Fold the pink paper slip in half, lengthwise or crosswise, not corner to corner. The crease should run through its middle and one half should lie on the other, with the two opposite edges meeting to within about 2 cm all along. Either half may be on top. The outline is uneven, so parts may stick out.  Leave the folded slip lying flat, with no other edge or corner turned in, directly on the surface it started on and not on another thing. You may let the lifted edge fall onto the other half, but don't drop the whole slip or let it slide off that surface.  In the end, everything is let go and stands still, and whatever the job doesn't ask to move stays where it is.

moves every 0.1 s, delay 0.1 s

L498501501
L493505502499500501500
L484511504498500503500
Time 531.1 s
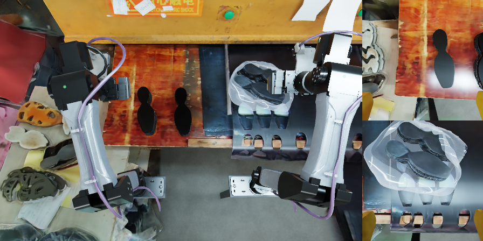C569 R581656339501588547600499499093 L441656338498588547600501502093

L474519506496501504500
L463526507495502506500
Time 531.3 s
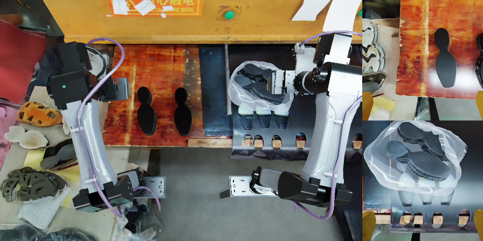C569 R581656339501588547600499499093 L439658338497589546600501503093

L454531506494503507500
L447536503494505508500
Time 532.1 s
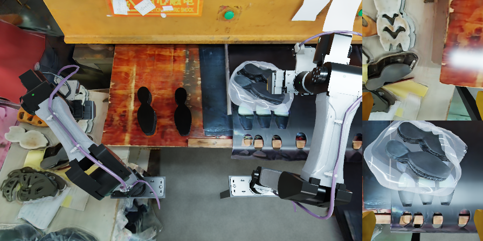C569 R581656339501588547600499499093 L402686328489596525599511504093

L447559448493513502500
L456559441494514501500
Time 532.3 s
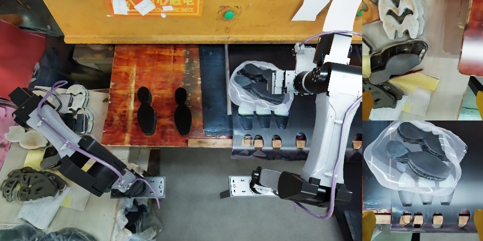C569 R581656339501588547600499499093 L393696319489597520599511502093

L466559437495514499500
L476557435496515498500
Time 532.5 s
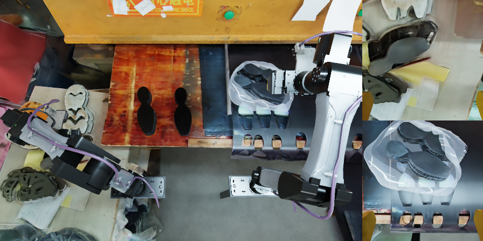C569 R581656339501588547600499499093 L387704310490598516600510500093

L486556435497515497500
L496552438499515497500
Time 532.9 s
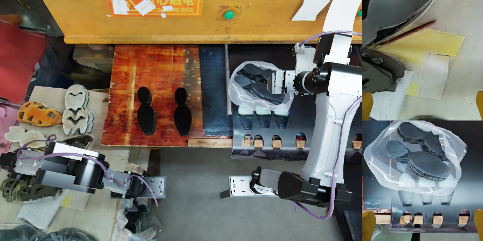C569 R581656339501588547600499499093 L381723286495599511600505494093

L517539455503513496500
L520534463504512496500
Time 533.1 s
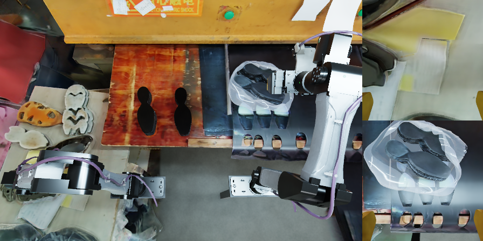C569 R581656339501588547600499499093 L383732274499599511600502491093

L521529471504511497500
L520524479505510497500
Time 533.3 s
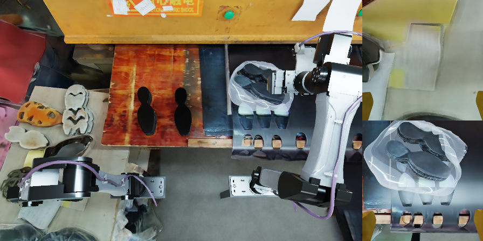C569 R581656339501588547600499499093 L386737267501599511599501488093

L519518486505508497500
L515512494504507497500
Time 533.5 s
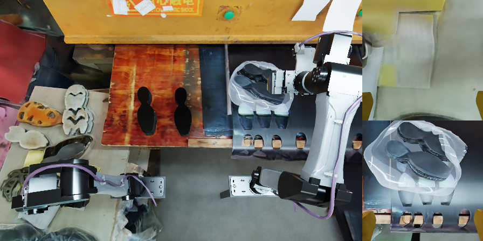C569 R581656339501588547600499499093 L388740263501599511599500486093

L511507500504506497500
L510504504504504497500
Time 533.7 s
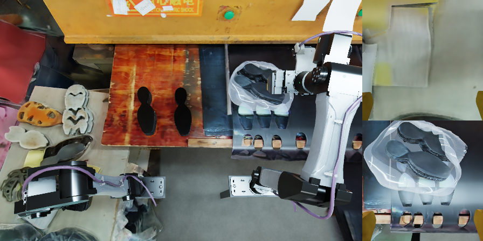C569 R581656339501588547600499499093 L389742261501599512599501483093

L510504504504503496500
L511503504504502495500
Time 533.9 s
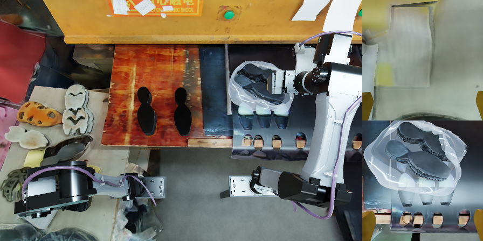C569 R581656339501588547600499499093 L389742261500599512598502481093

L512503504504501495500
L512503505504501495500
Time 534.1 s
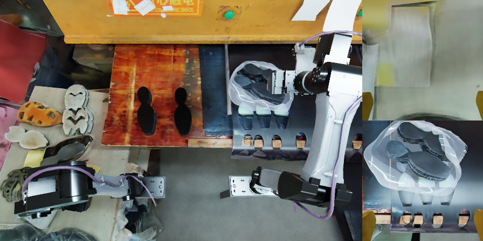C569 R581656339501588547600499499093 L389742261500599512598502480093

L511502504503501495500
L511502504503501496500
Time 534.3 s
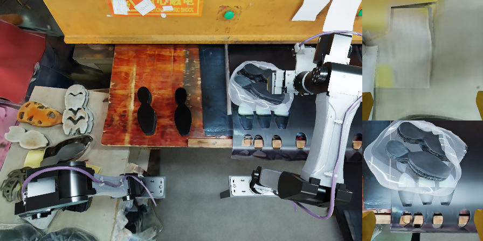C569 R581656339501588547600499499093 L389742261501599513598502480093

L510501503502500496500
L508500502501500497500
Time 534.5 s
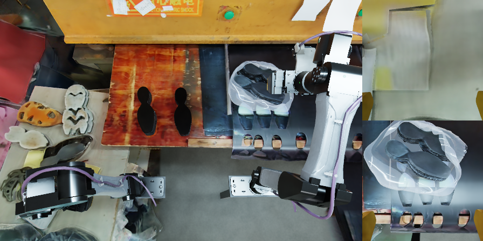C569 R581656339501588547600499499093 L390743261502599515598501480093

L505499501
L502500501
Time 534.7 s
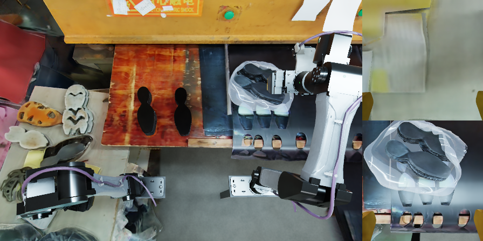C569 R581656339501588547600499499093 L391743262504599515598500480093

L501500500
hold
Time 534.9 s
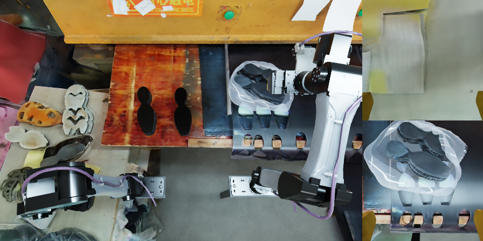C569 R581656339501588547600499499093 L392743262504599515598499480093

hold
L499513499496501501460
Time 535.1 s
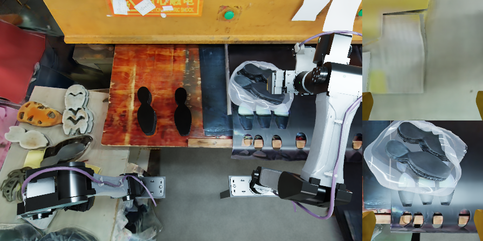C569 R581656339501588547600499499093 L392743262504599515598499480093

L498523499493502501460
L496529497491502503463
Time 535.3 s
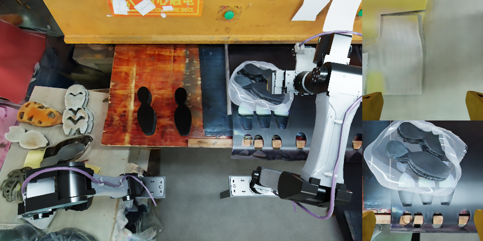C569 R581656339501588547600499499093 L393744262506599515598497479064

L489521495491501505482
L483516493491500508491
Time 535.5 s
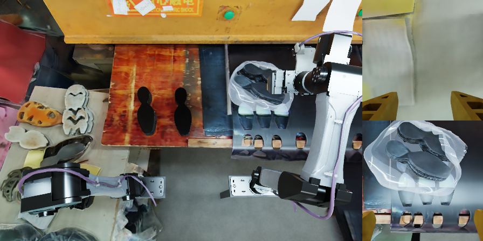C569 R581656339501588547600499499093 L396749263509599513597494477041

L480514492491500508500
L484516493491500507500
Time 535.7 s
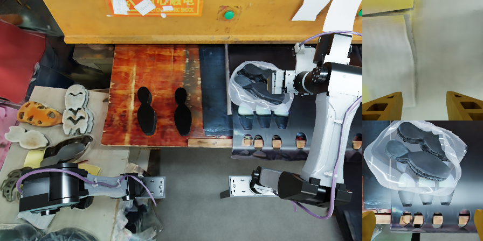C569 R581656339501588547600499499093 L395751262508599511597495476037

L486515494492499506500
L486512494492499506500
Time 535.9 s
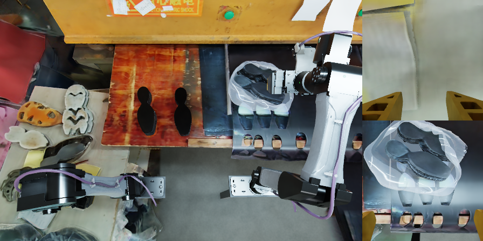C569 R581656339501588547600499499093 L395753262507599509597495475036

L485511494492499506500
L485510494492499506500
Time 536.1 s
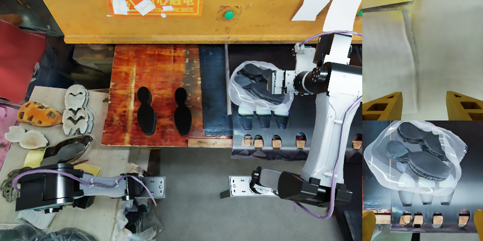C569 R581656339501588547600499499093 L394755262507599508597495475036

L487511495493499506500
L488509495494498506500
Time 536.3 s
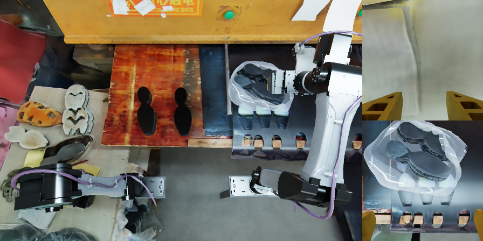C569 R581656339501588547600499499093 L394757262506600506597495474036

L488506495494498506500
L487503495495498505500
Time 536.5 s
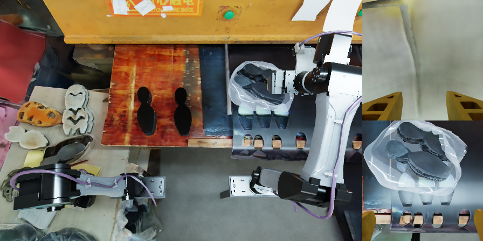C569 R581656339501588547600499499093 L394758262506600505597495474036

L487501496495498505500
L488501496496498505500
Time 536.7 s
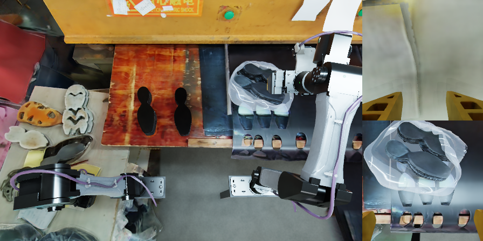C569 R581656339501588547600499499093 L394758262505600504597496474036

L488501496496498505500
L489501496496499504500
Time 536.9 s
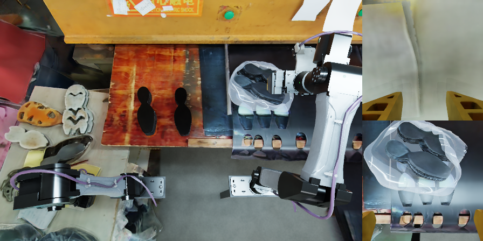C569 R581656339501588547600499499093 L393758261504600503597497475036

L493501498497499502500
L496500499
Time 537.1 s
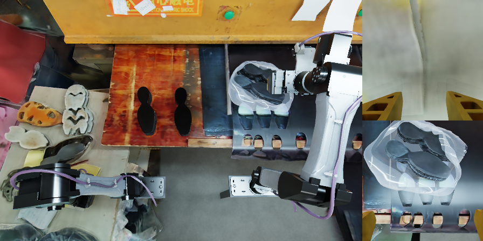C569 R581656339501588547600499499093 L392759261503600501597498475036

L496499499
L497499499
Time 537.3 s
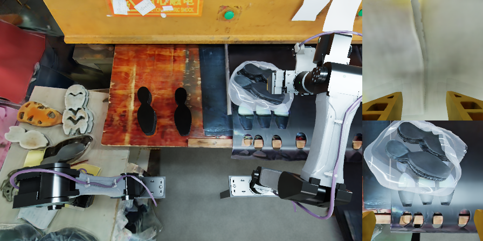C569 R581656339501588547600499499093 L392759261502600500597498476036

L497499499
L497499500
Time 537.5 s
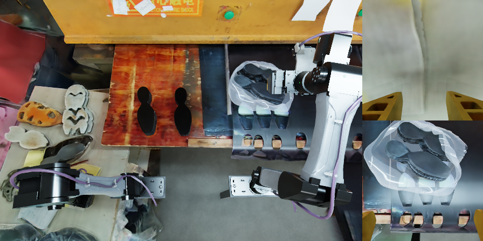C569 R581656339501588547600499499093 L392759261502600500597498476036

L497499500
L497499500
hold
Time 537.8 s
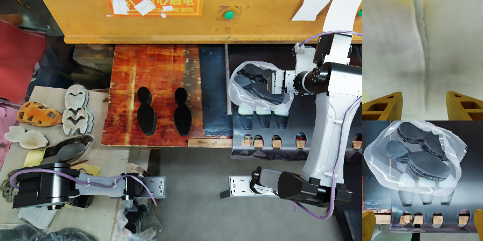C569 R581656339501588547600499499093 L391759261502600500597498476036

hold
hold
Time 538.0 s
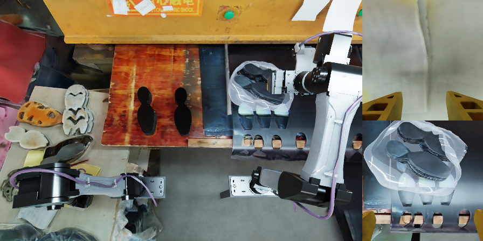C569 R581656339501588547600499499093 L391759261501600500597499476036

hold
L501504501
L501507501
L501510502
